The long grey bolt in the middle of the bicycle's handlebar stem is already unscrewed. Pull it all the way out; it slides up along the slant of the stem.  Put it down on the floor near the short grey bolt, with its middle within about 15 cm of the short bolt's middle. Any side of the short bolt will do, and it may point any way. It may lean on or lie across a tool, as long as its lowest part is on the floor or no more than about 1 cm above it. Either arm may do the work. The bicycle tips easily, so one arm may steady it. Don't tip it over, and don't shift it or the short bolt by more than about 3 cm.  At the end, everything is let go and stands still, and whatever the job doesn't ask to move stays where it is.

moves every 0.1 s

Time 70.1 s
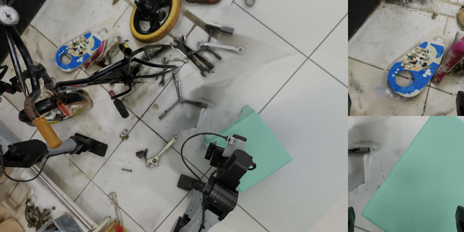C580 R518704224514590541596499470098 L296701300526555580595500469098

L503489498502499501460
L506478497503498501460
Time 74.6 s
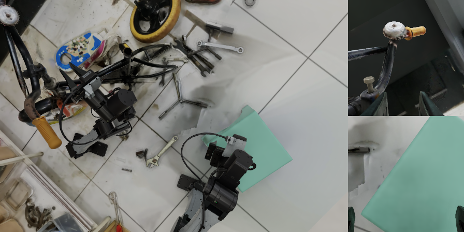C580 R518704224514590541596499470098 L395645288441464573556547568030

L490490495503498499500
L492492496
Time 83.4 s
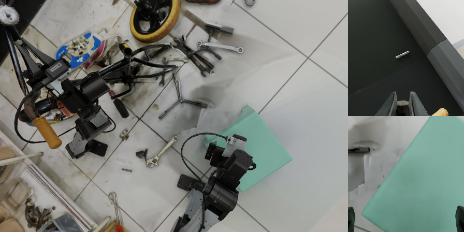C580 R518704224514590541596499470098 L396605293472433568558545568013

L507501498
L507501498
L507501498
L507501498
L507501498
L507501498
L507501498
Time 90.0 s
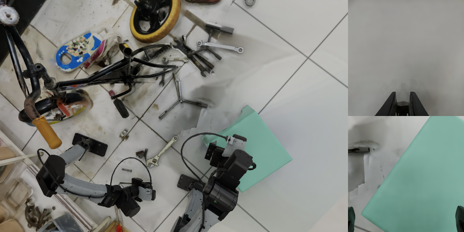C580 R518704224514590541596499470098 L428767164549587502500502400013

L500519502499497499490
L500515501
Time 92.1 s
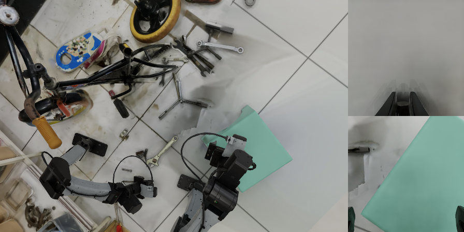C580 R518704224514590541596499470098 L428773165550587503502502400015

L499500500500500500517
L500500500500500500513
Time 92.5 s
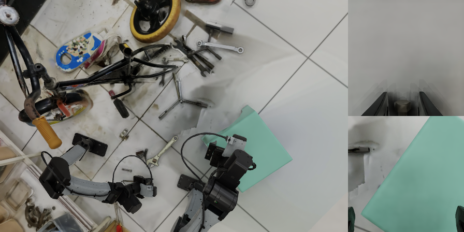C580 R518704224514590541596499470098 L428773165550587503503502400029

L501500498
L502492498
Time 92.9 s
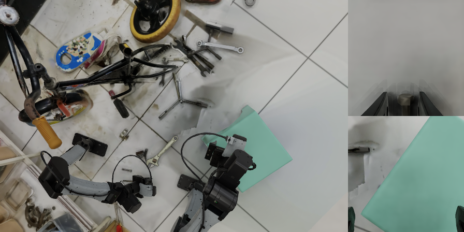C580 R518704224514590541596499470098 L426773166548588504502503400029

L507450494498501497500
L515431490496501494500
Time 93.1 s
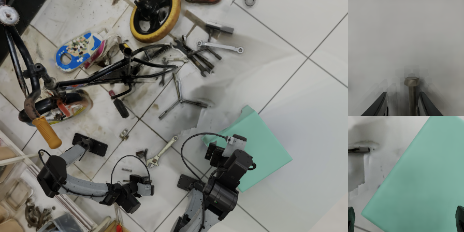C580 R518704224514590541596499470098 L423771168542591507502507400029

L521418486494500490500
L521423487494500490500
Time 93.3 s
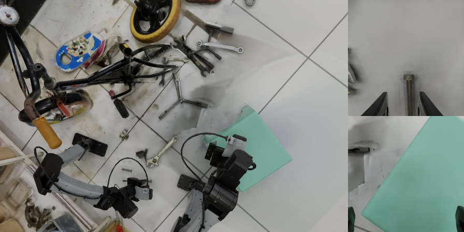C580 R518704224514590541596499470098 L424759167543590506502505400029

L518433490495500491500
L515448492496500492500
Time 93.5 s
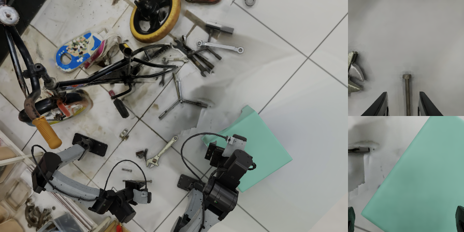C580 R518704224514590541596499470098 L425752166543590505502505400029

L514457492496500492500
L513466493496500492500
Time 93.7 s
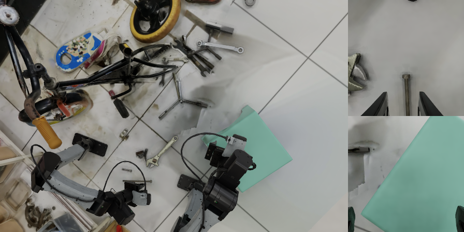C580 R518704224514590541596499470098 L425749166544590505502504400029

L512472494496500493500
L511474494496500493500
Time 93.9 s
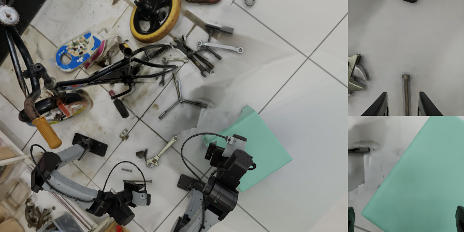C580 R518704224514590541596499470098 L425748166544590505502504400029

L512475494497500493500
L512475494497500493500
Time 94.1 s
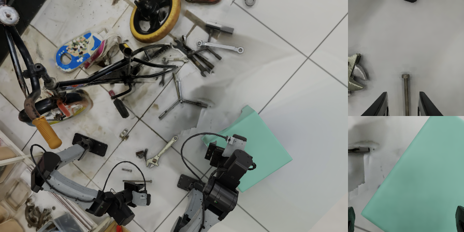C580 R518704224514590541596499470098 L425748166544590504502504400029

L512475495497500493500
L512476495497500493500
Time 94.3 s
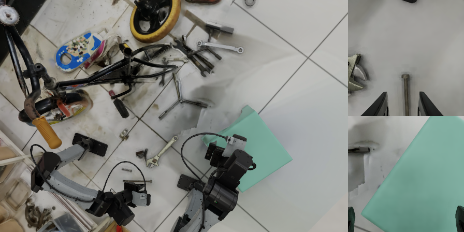C580 R518704224514590541596499470098 L425748166544590504502504400029

L512476495497500493500
L512476495497500493500
L512476495497500493500
L512476495497500493500
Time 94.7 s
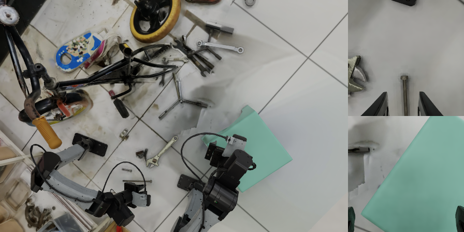C580 R518704224514590541596499470098 L426746165545589503502503400029

L509480496497500494500
L506487499499500496500
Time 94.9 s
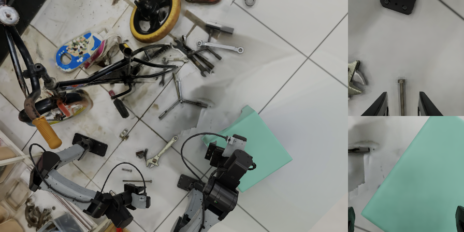C580 R518704224514590541596499470098 L427743164548588502502501400029

L504493500
L503497500
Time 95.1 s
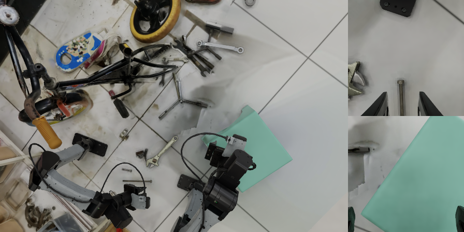C580 R518704224514590541596499470098 L427743164548588501502501400029

L503498500
L502498501
L502498501
L503498501
L503498501
L503498501
L502498501
L502498501
L502498501
L502498501
L502498501
L502498501
L502498501
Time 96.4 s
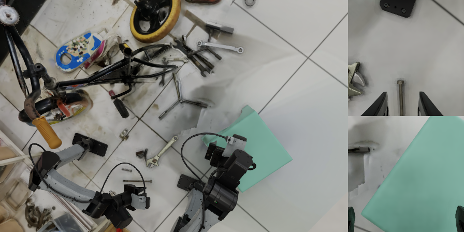C580 R518704224514590541596499470098 L428742164548588501502501400029

L502499501
L502499501
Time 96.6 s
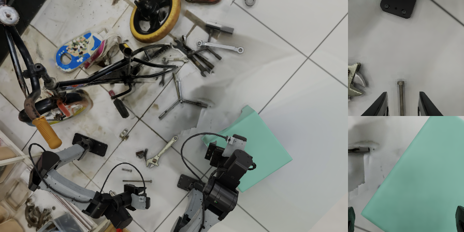C580 R518704224514590541596499470098 L428742164549587502502501400029

hold
hold
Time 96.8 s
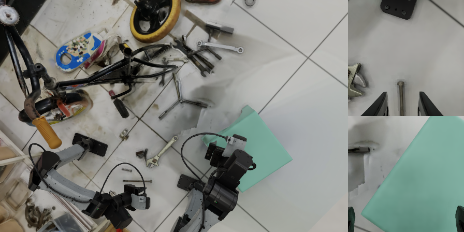C580 R518704224514590541596499470098 L428742164549587501502501400029

hold
hold
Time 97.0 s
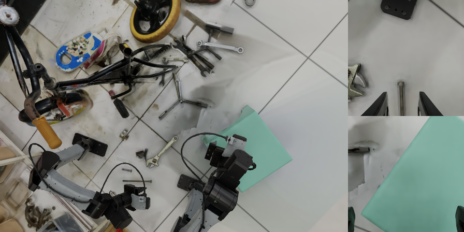C580 R518704224514590541596499470098 L428742164549587502502501400029

hold
hold
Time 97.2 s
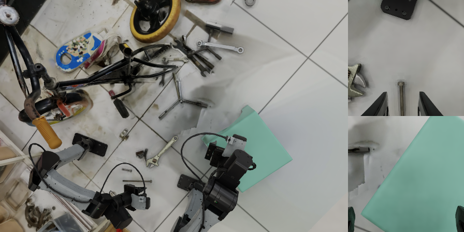C580 R518704224514590541596499470098 L428742164549587502502501400029

done
